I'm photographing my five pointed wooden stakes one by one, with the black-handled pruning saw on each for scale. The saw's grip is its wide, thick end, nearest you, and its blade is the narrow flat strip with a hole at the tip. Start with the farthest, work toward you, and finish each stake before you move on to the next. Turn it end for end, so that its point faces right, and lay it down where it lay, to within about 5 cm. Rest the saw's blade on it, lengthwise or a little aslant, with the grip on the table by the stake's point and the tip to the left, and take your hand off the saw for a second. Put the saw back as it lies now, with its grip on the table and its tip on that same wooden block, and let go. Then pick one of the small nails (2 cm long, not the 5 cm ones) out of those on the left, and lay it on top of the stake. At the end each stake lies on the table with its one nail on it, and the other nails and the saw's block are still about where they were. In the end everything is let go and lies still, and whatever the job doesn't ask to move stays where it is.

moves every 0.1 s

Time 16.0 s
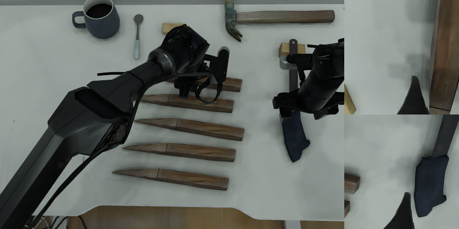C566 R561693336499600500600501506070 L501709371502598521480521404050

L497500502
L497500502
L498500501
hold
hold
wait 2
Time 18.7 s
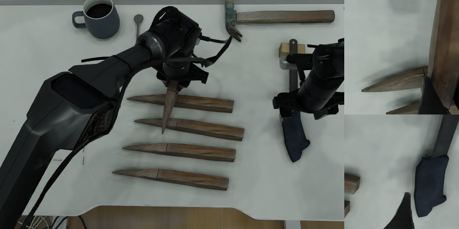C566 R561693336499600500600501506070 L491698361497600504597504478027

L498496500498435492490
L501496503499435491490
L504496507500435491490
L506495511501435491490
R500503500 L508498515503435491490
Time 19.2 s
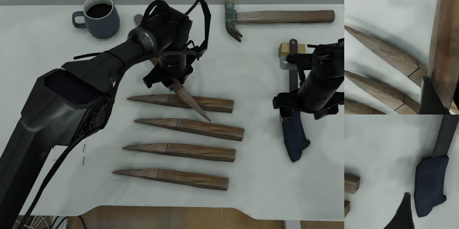C566 R561693336499600500600501506070 L491697362503600504578495563027

R500506500500499500500 L510500519505436491490
R500518500 L511511520505445493490
R500529500500498500500 L511521520504454494490
R500537502 L507528514503472497490
R500539503502497500500 L504530508502485500490
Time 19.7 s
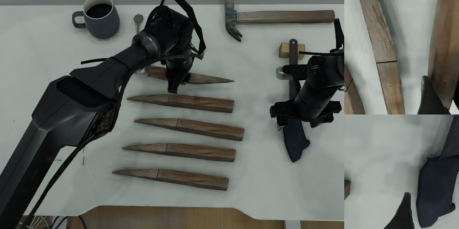C566 R561703334499600497600501506070 L495703369506599512522487597027

R500529504502498500500 L502522504502494501490
R500518505 L502513503
R499508505 L502505502
R499503504 L502501502
R499500503 L502500502
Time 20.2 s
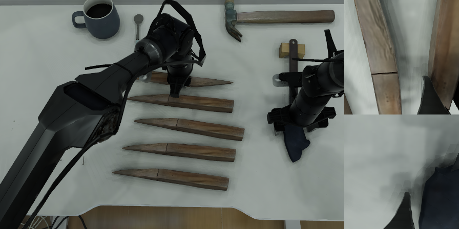C566 R561710335500600498600501507070 L496708369506599513518486597027

R500500503
R500500503
R500500503
R500500502
hold
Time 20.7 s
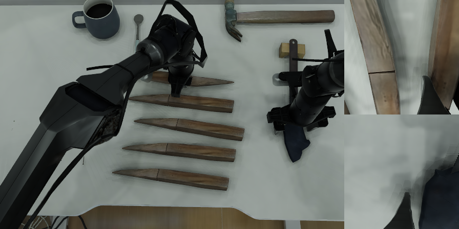C566 R561710335499600499600501508070 L496708370505599514519485597027

hold
hold
hold
R500500500500500500460 L500500500500500500523
R500500499500500500460 L500500500500500500523
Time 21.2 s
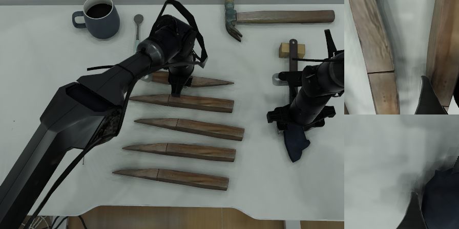C566 R561710336499600499600501508051 L496708370505599515519485597038

R500500499500500500460 L500500500500500500519
R500500500500500500460
R500500500500500500460
R500500500500500500460
hold
R500495500 L497500496499502500500
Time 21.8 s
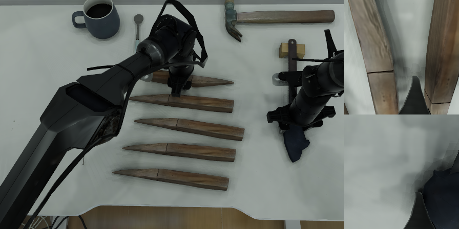C566 R561710336499600499600501508047 L496708370505599515519484597049

R500490500 L493500494499504500500
R499476501500497500490 L479499481498514501500
R498461502500495500490 L467495472498523501500
R496462506499485499490 L453494461498532501500
R493470509498476499490 L443494453498537501500
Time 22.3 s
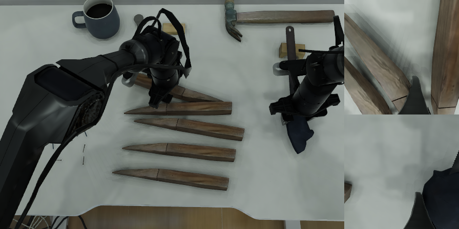C566 R561701338499600501599501514047 L487707361505599511540488591049

R489483516498464499490 L439494448498541502500
R486489523499457499490 L438495445498542503500
R485493526500454499490 L439494445498542503500
R485497524499453499490 L439494445499542503500
R485499523499452499490 L439494447500542503500
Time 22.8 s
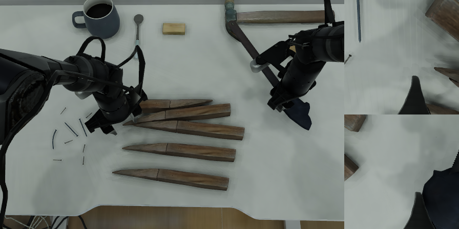C566 R556697348500600501576500565047 L461704338505600501584495554049

R485499523499452499490 L439494448501542503500
R485498524499452499490 L444494453501539503500
R484498524499452499490 L450495458502536503500
R485500522499456499490 L466496472502525502500
R486503519499460500490 L478497483502517501500
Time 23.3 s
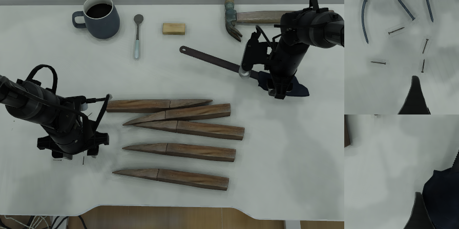C566 R551698360500600502513498599047 L439701319502600499600498505049

R490512512499472500490 L489498492501508500500
R493519507499482500490 L495499496501504500500
R495524502499492501490 L497499497
R495524501499497501490 L498499497
R496516502 L498499497
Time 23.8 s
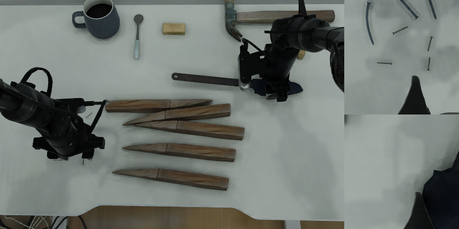C566 R550708362501600499491501600047 L437701318502600500600498499049

R495509503 L498499497
R495501504 L498500498
R496498504 L498500499
R496498503
R496498502
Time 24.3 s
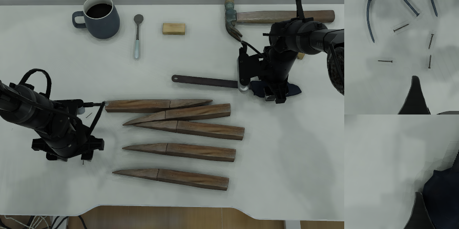C566 R550710362501600499491501600047 L437701318502600500600498499049

R496497502
R496498502
R496498502
R497498502
R498498501
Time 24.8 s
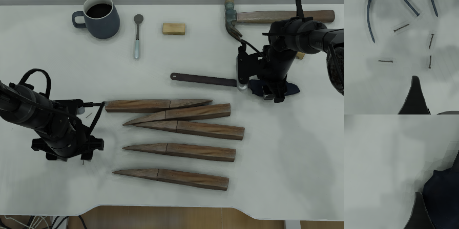C566 R549709363500600500491500600047 L437701318502600500600498499049

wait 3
R500497500
R500494500
R495485497500498500490
R490476494500497500490
R476478484500492500490
R465486474499489500490
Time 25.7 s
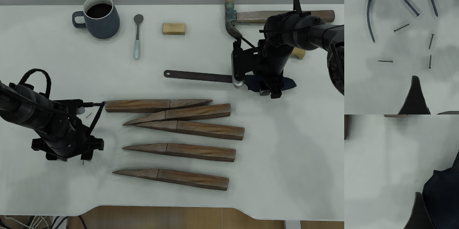C566 R544703362499600502486498599047 L437701318502600500600498499049

R464501471498488499490
R468511474499490499490
R482516485500494500490
R494519492
R502517495
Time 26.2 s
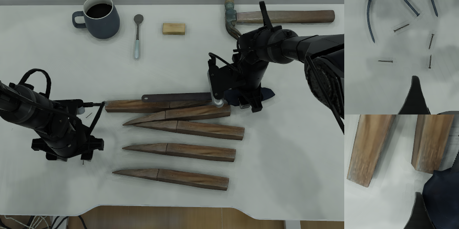C566 R532706355499600501475498597047 L437701318502600500600498499049

R505513496
R505510495
R505510495
R505510495
R505510494
R505510495
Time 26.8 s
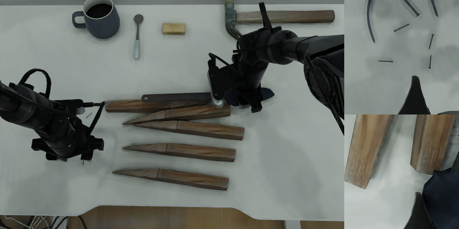C566 R532706356498600502475498597047 L437701318502600500600498499049

R505510495
R505509494
R505509494
R505509494
R505508494497500499490
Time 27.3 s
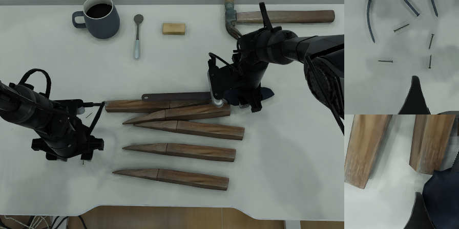C566 R532706356498600502475497597047 L437701318502600500600498499049

R505508494497500499490
R504506494497500499490
R504503493497501498490
R506494490497501498490
R507485488
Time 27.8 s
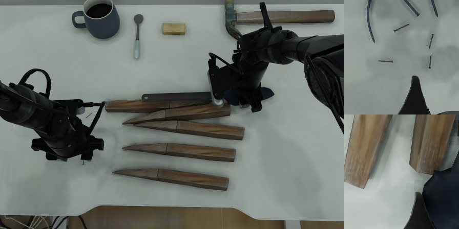C566 R532706355498600502475498597047 L437701318502600500600498499049

R508485482
R508485481
R505494488
R503502495
R501508501
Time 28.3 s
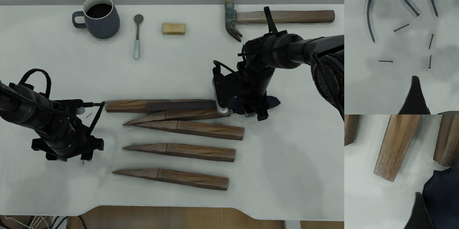C566 R535705349499600499475501597047 L437701318502600500600498499049

R501512501
R501511500
R501508500
R501508500
R501507500
R501507500
R501507500
R501507500
R501507500
R501507500
R501507500
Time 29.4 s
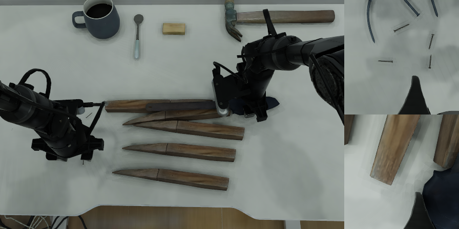C566 R535707350499600499475500597047 L437701318502600500600498499049

R501503500 L500500500500500500490
R501499500 L500500500500500500490
R501487500 L500497500500500500495
R502474500 L501495500
R512470502 L506488506500509500500
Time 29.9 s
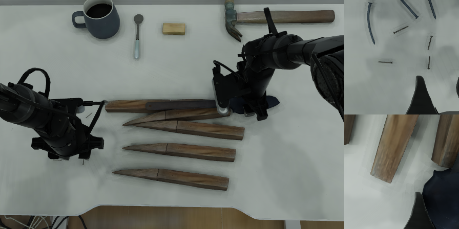C566 R535706350499600500475500597047 L437700318502600501600498499040

R521469505501502500490 L511482512500517500500
R543479510500504500490 L523483526501534501500
R560487514499505499490 L534487539502548500500
R573492516499505499490 L542493548503559500500
R577492517499506500490 L544499548502564500500
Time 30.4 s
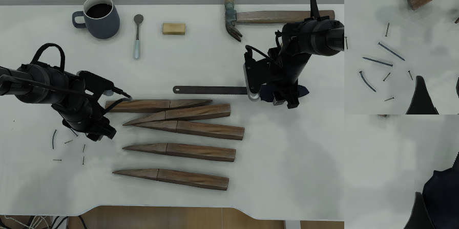C566 R554700355499600500481500598047 L448695332504600504583499444040

R577492518500505500490 L545502547501566499500
R576492520500505500490 L546502546501566499500
R566493518500505500490 L543502541500561498500
R558494515500504500490 L539502537500555498500
R538495509 L528502523499539499500
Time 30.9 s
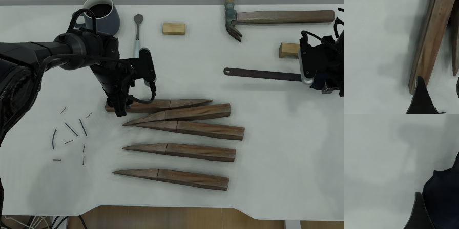C566 R583699361499600501488499599047 L464695351509600502513501401040

R523495506 L518502512498525499500
R510495502 L511503502498511500500
R503494501 L507503499498505500500
R501494501 L505502498
R500494501 L505502498
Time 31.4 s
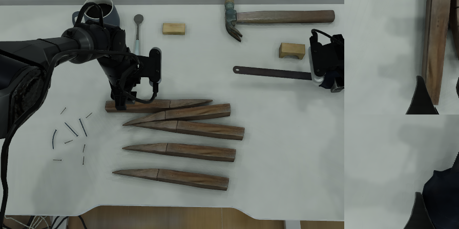C566 R586699362499600501488499599047 L466696353509600500498500400040

R500494501 L505502498
R501494501 L505501498
R501494501 L504501498
R501495501 L503501498
R501496501
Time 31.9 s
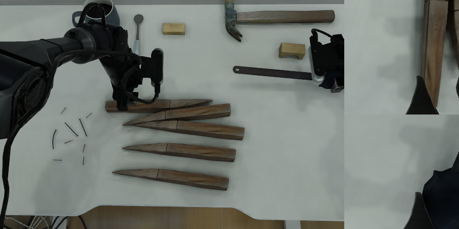C566 R586699362499600500488500599047 L468696353509600499497499400040

R501496502
R501497501
hold
hold
hold
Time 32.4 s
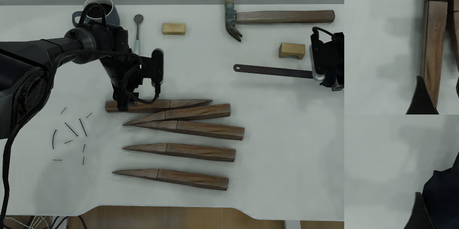C566 R586698362499600501488499599047 L468696353509600499497499400040

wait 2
L500502500
L500505500
L501516499
L503525499500499499500
L504532500
L505534502
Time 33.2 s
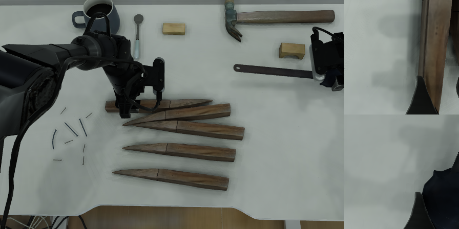C566 R586698362499600501488499599047 L468705351509600496498496400040

L504525503
L503515504
L502506505
L502501505
L501500504
